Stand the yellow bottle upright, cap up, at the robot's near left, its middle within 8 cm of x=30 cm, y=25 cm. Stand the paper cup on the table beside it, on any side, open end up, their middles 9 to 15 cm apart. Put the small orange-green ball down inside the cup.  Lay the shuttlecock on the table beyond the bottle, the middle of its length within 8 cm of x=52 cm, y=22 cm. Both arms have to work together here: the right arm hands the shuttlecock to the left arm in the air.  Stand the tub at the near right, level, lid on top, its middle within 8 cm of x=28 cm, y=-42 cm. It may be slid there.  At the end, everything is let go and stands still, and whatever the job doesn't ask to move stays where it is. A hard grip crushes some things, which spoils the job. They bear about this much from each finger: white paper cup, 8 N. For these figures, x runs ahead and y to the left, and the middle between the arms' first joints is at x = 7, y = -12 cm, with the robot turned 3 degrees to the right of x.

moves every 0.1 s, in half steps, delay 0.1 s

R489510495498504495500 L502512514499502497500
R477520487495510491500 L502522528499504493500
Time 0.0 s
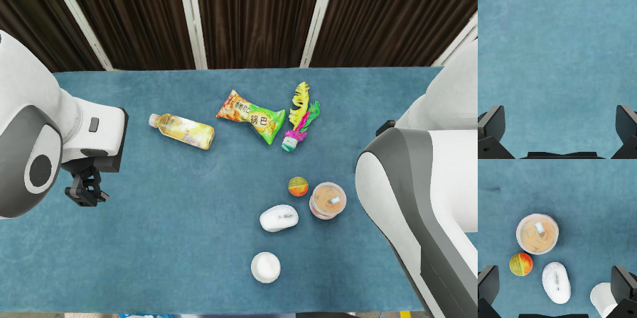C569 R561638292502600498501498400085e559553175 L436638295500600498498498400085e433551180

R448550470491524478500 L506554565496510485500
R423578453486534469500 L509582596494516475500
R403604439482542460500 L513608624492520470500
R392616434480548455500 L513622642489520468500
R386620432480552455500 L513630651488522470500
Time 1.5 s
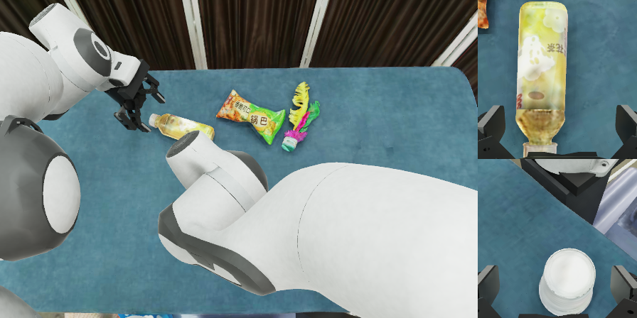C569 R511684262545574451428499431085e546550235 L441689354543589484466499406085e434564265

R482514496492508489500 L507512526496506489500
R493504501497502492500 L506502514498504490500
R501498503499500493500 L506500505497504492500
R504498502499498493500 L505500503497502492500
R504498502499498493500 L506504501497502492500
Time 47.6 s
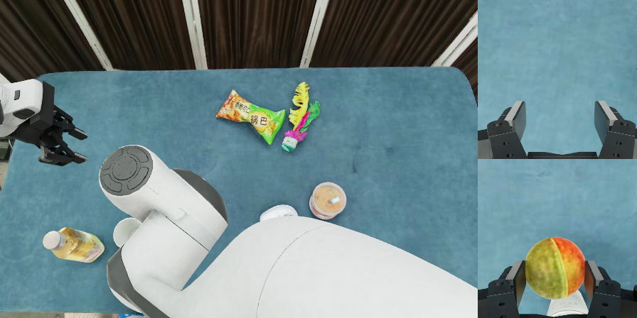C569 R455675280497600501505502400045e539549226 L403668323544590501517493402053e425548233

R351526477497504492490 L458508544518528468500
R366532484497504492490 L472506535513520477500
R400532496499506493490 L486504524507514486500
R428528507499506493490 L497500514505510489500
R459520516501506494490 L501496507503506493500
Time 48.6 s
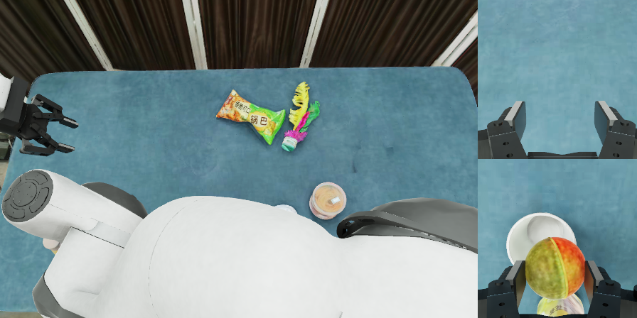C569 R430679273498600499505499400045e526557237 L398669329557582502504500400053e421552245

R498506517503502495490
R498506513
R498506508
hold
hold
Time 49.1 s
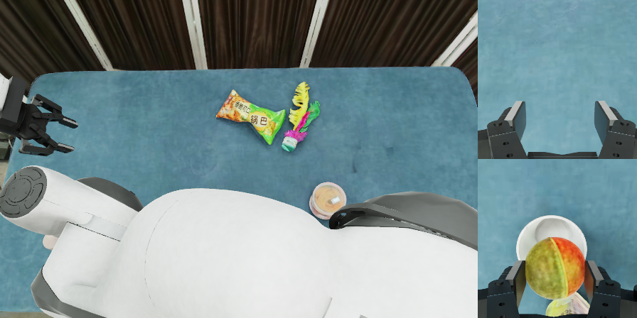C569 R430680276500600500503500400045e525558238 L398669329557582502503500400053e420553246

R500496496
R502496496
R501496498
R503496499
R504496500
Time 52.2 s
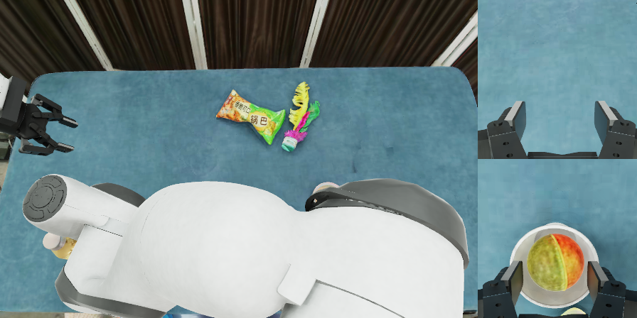C569 R430691276500600500504500400055e521562242 L398669329557582502503500400053e421553246

hold
hold
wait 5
R502482501
R500468500
R514446503497494501500
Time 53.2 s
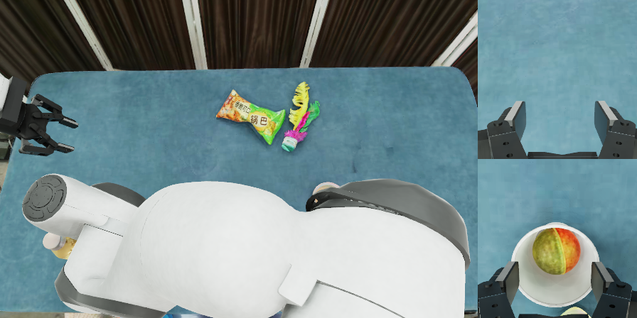C569 R430690277500600501503501400056e522561241 L398669329557582502503500400053e421553245

R527430504496488500500
R569438514492470503500
R603454521488454506500
R635472528485442508500
R650484530484434510500
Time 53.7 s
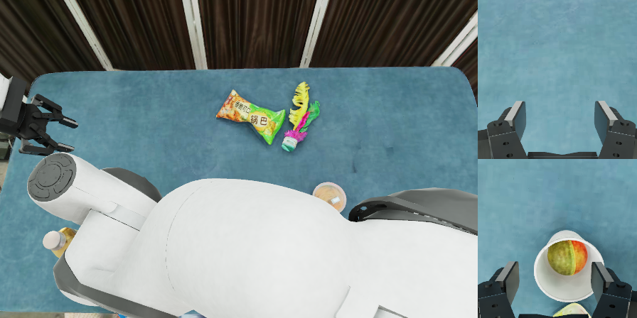C569 R440680283497600498522498402056e530555237 L398669329557582502503500400053e421553245

R650488530485432513500
R643490530488430516500
R638488527488430516500
R634488525488428516500
R633486524488428516500
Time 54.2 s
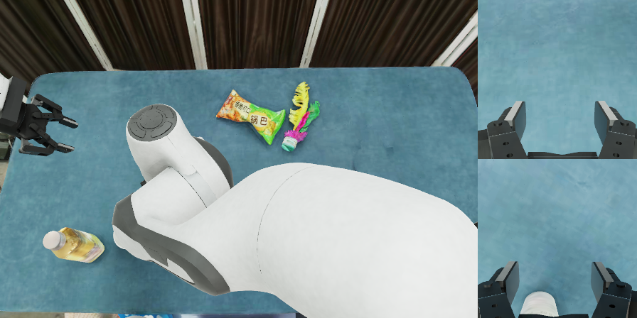C569 R468679293493599488560495420056e542550233 L398669329557582502503500400053e421553245

R633486524486428515500
R632484526486428515500
R631486528484428514500
R629490527483428516500
R626496528481428515500
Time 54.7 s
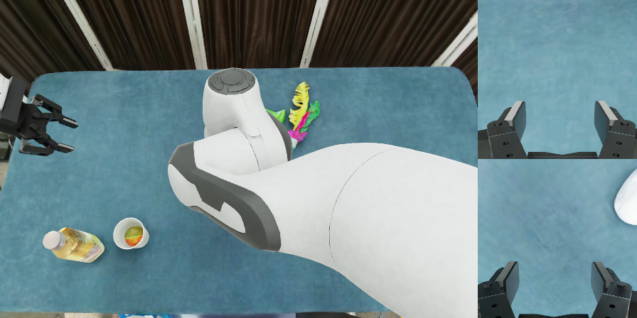C569 R495677301494597478589495454056e548548231 L398669329557582502503500400053e421553245

R627506531480428513500
R629516536481428511500
R630530539480428508500
R628544542477428507500
R628558542476430504500
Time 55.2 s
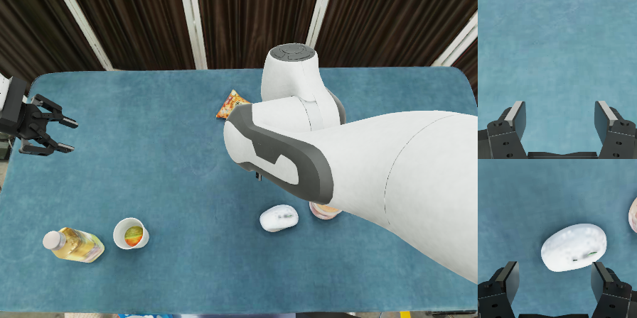C569 R523680307502595469600497496056e553549235 L398669329557582502503500400053e421553245

R628566544474430503500
R613564542477438502500
R599558539479444503500
R567544531483458503500
R544530524486468502500
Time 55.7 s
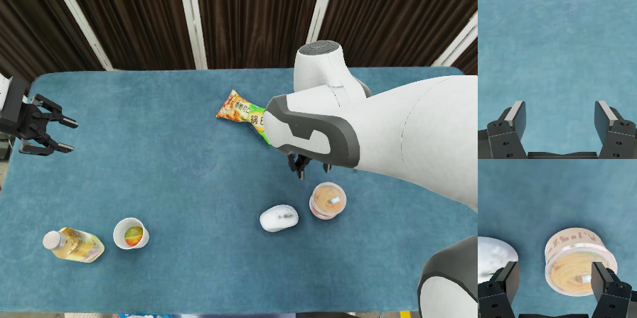C569 R546690314515592463595497531056e556553247 L398669329557582502503500400053e421553245

R519518516488480503500
R504508511490488502500
R497504507492492503500
R497502505493494501500
R496502503493494501500
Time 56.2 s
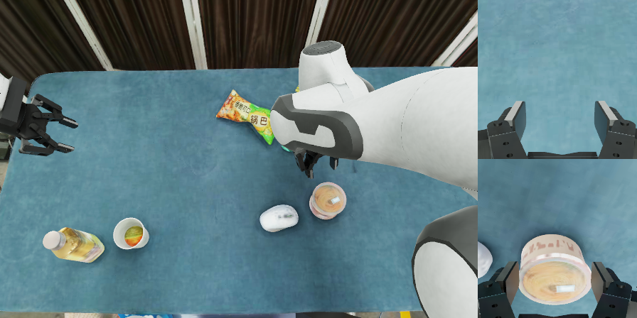C569 R549692315517591462593498537056e557555250 L398669329557582502503500400053e421553245

R496504503493494501500
R496504505495496502500
R494506504
R495504502
R496502500
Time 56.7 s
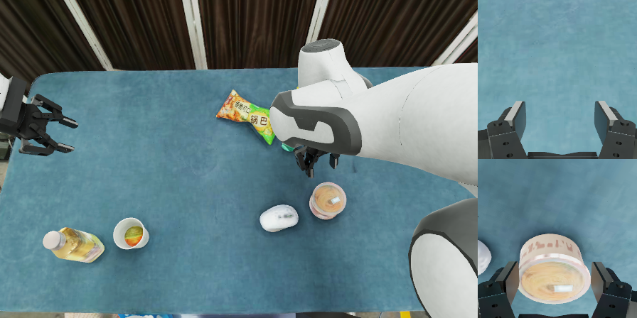C569 R549692316517590460592500539056e557556252 L398669329557582502503500400053e421553245

R496500498
R496498498
R499496497
R499496497
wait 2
R500510496
R498526495
R498552490500498500500
R497576488
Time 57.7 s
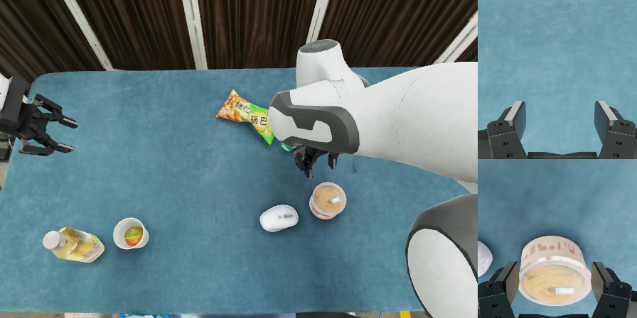C569 R549694315517590459592500540056e557558254 L398669329557582502503500400053e421553245

R500588487
R503590486
R505574489
R507558490
R508538497505502498500
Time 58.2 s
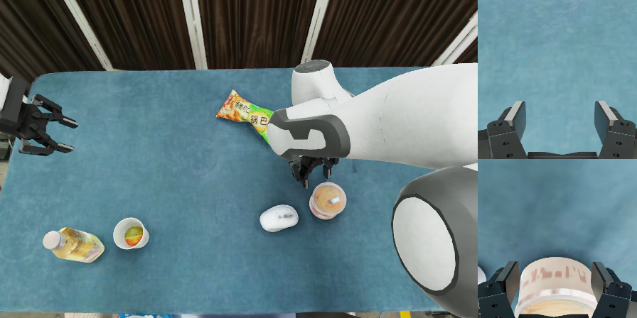C569 R548706312517589458591502542056e557561259 L398669329557582502503500400053e421553245

R509522500505502498500
R507514503506502496500
R507510503506502496500
R507510503506502496500
R507510503505502498500
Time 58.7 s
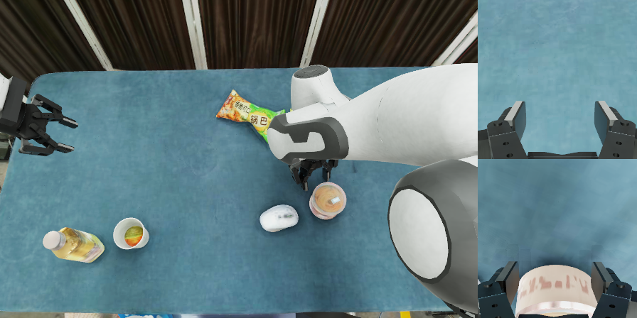C569 R548708312518589458591501542056e557562261 L398669329557582502503500400053e421553245

R506510501
R504508497
R501504498
hold
hold
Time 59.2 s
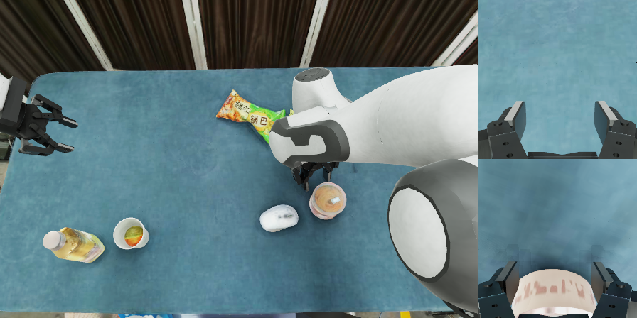C569 R549709312518590460591500541056e557562261 L398669329557582502503500400053e421553245

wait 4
R504500491
R510500480
R517500464
R522498451
R528494438
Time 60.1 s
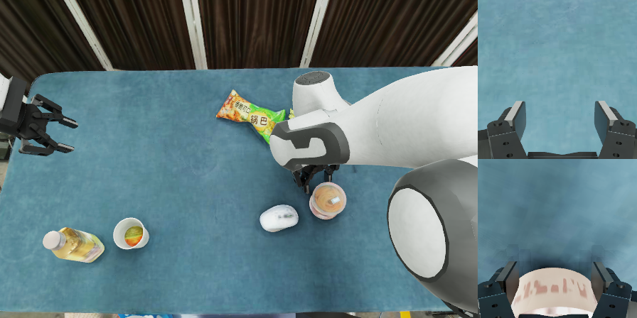C569 R550711309518589459591500541056e557562260 L398669329557582502503500400053e421553245

R532488429
R539484419
R544484410
R546484405
R546484400
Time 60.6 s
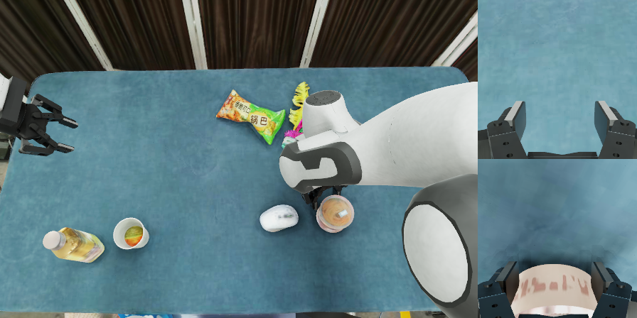C569 R556711296519589459592499540056e559558254 L398669329557582502503500400053e421553245

R546484400
R545484402
R542484409
R538484418
R530486434
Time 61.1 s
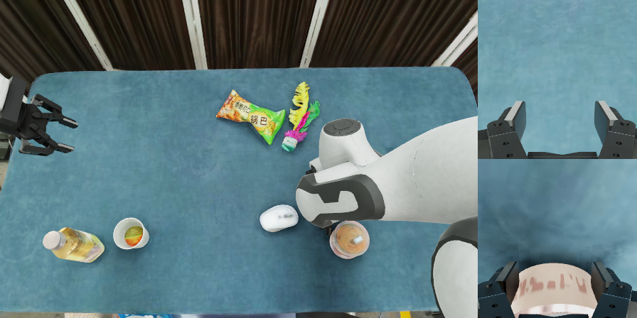C569 R563711280519589459592499540056e560553247 L398669329557582502503500400053e421553245

R524486450
R518488468
R511490481
R510490489
R508492493
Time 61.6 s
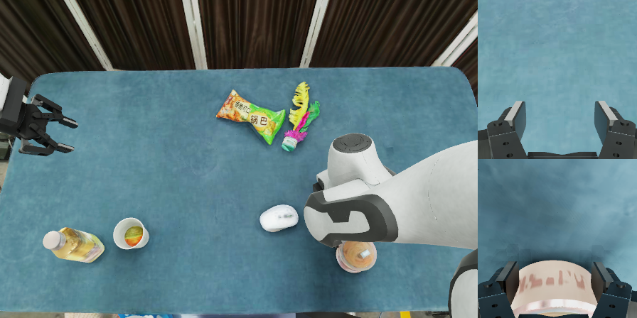C569 R565710275519589459592499540056e561551242 L398669329557582502503500400053e421553245

R507494495
R507494495
R507494495
R504494495
R501496498
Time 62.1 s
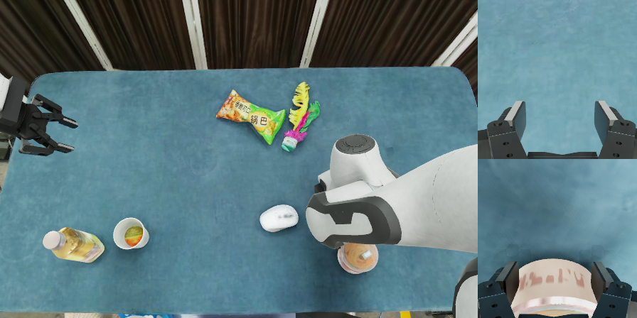C569 R567709274518590460591500541056e561551241 L398669329557582502503500400053e421553245

hold
hold
R496502500
R496502500
hold
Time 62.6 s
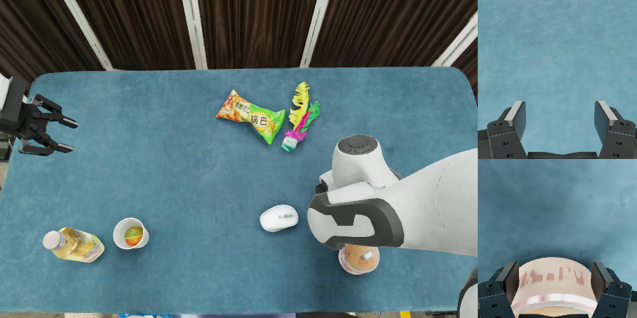C569 R567709274518590460591500541056e561550240 L398669329557582502503500400053e421553245

hold
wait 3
R494498513
R487492527
R473480560500506500500
R463468589500510500500
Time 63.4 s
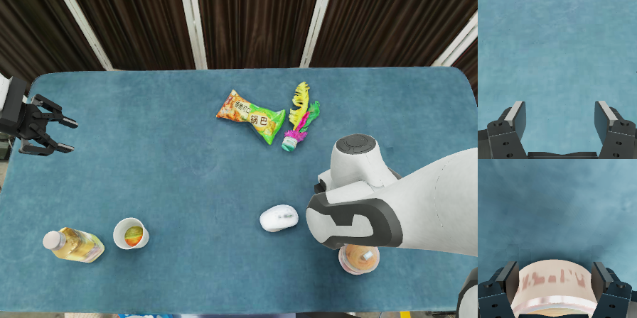C569 R565708276518590461591500542056e560550240 L398669329557582502503500400053e421553245

R454450618498522499500
R448438635496532498500
R443432646496540500500
R440432651495546502500
R440442655495548502500
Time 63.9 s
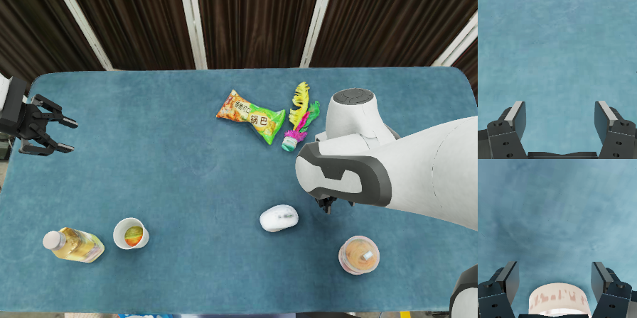C569 R558696299511592461597499525056e560552243 L398669329557582502503500400053e421553245

R441452658493548501500
R443468663493548501500
R444480666490546502500
R445494673490546502500
R448504677492544503500
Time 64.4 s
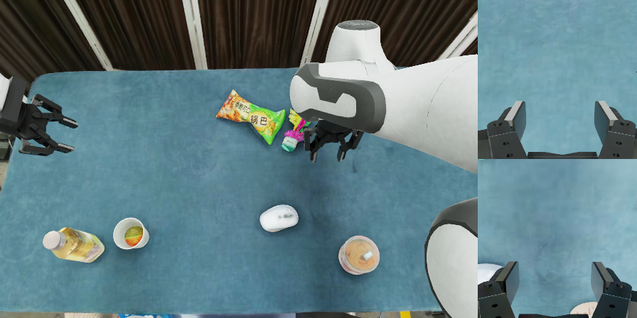C569 R550686327500592461600499497056e560559255 L398669329557582502503500400053e421553245

R449512682492544503500
R452514681492542503500
R457516666492538503500
R461516650493534501500
R466514615493524501500
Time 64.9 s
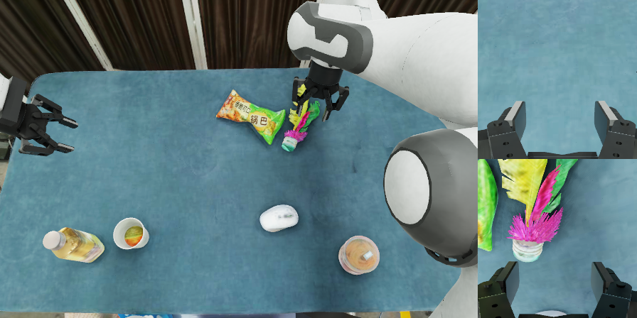C569 R544687357488592462596501472056e561574272 L398669329557582502503500400053e421553245

R471510586493518501500
R478506554494510499500
R482502532494506499500
R487498518496504500500
R488496510
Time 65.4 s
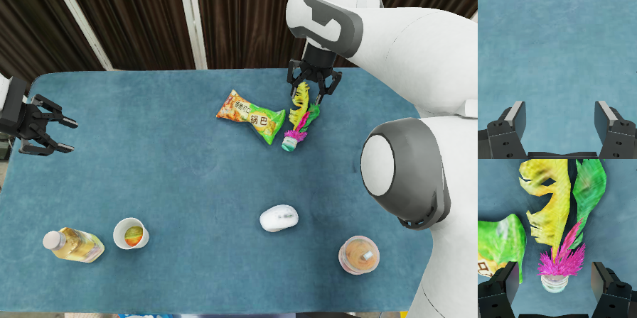C569 R542689367485591462594501466056e561584280 L398669329557582502503500400053e421553245

R488494506
R489496504
R489498504
R493500505
R496502503
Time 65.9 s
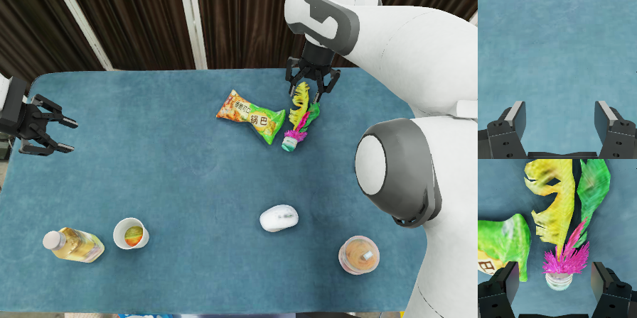C569 R540688367485591461594500465056e560586281 L398669329557582502503500400053e421553245

hold
hold
hold
hold
hold
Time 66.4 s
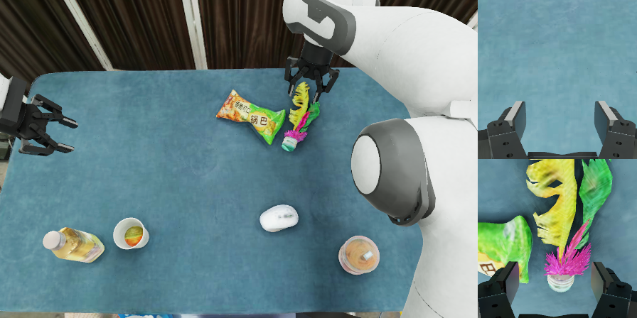C569 R540688368485591461593500464056e559586281 L398669329557582502503500400053e421553245

hold
R506500483
R511504468
R510522456
R507536448
R502550450
R498556450
R494558453
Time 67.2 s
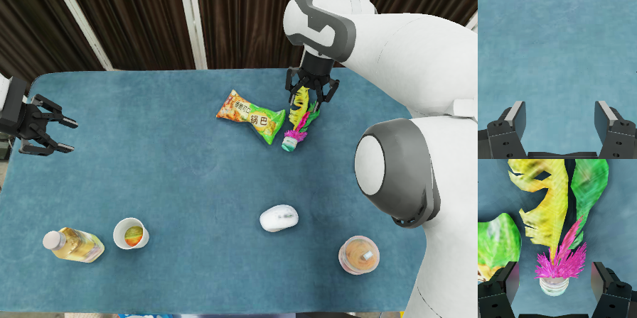C569 R541696362485590459593499463056e560585280 L398669329557582502503500400053e421553245

R491558455
R490558457504496502500
R486558460504494502500
R485550466505494503500
R486546473505494503500
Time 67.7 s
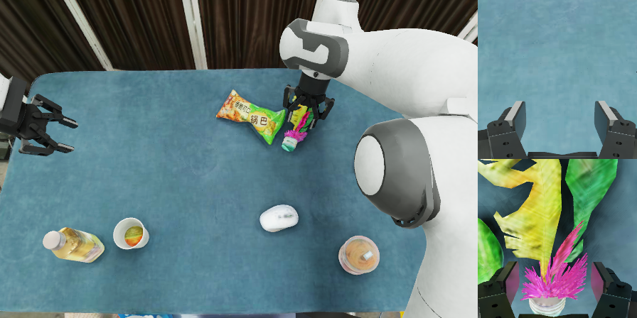C569 R540707355485590458593498463056e560585280 L398669329557582502503500400053e421553245

R489530481505496503500
R490518488505496503500
R492508494505496503500
R493504497505496503500
R493504497505496503500
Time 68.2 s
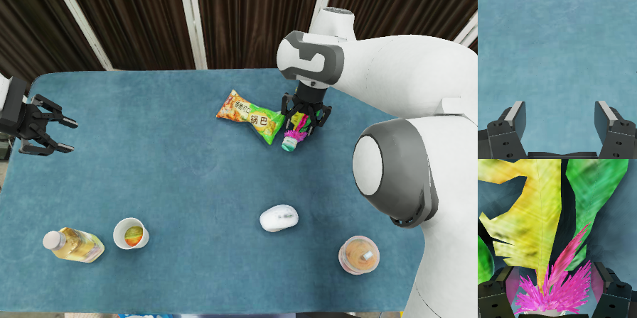C569 R540710353486590458593498463056e559585281 L398669329557582502503500400053e421553245

R493504497505496503500
R494502495504496502500
R497500492
R501496494
R502494496
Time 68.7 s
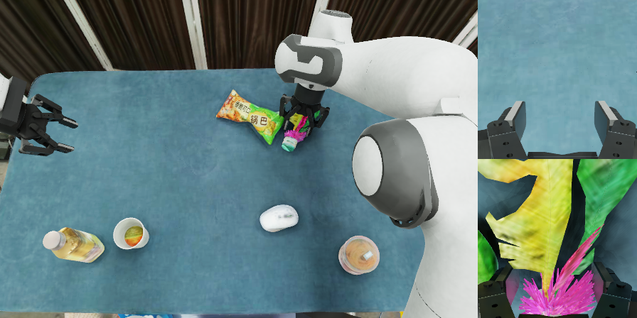C569 R538711353485590460594500465056e559585280 L398669329557582502503500400053e421553245

R504494497
R503494499
hold
hold
hold
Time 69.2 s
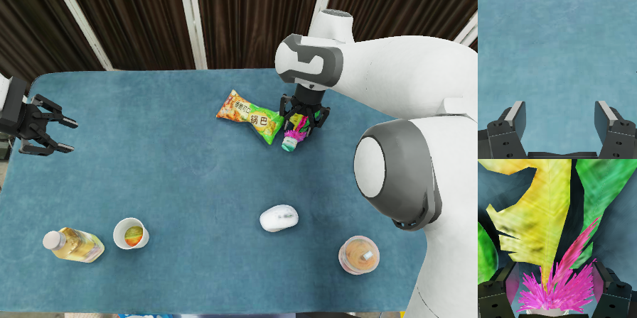C569 R539710353486591460594500465056e559584280 L398669329557582502503500400053e421553245

R502504501
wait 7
R501502503500500500460
R501502503500500500460
R501502503500500500460
R501502503500500500460
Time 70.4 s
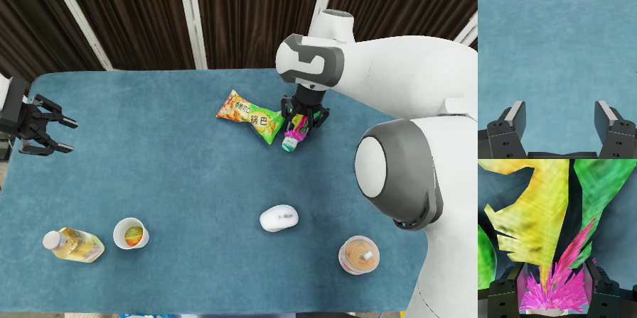C569 R539710353485590460594500465034e559584280 L398669329557582502503500400053e421553245

R499502502500500500466
R499502502500500500475
R499502502500500500481
R501502503500500500481
R501500503500500500481
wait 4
R500486500 L512498499
R500470500 L526496497
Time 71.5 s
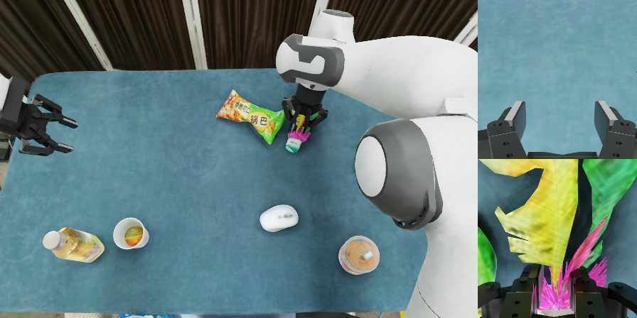C569 R539710353485591460594500465019e560584280 L398669329557582502503500400053e421553245

R500442500 L560492491
R500414496 L591484486
R493396483498506499490 L618476482
R484388472498514499490 L633470478
R463396453498530499490 L637466475
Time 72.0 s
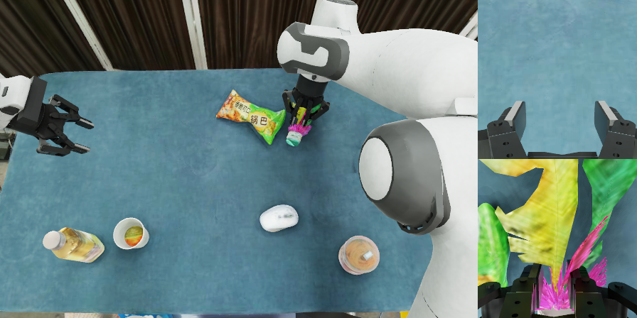C569 R538700356485591462593501464019e560580277 L412669328557582499502498400053e424550241

R446410434496544500490 L637466473505496498500
R427424411496556500490 L636468472505494498500
R417436402496566500490 L634468472505494498500
R410442396498572499490 L634470472505496498500
R410444392499574497490 L631470473504496497500
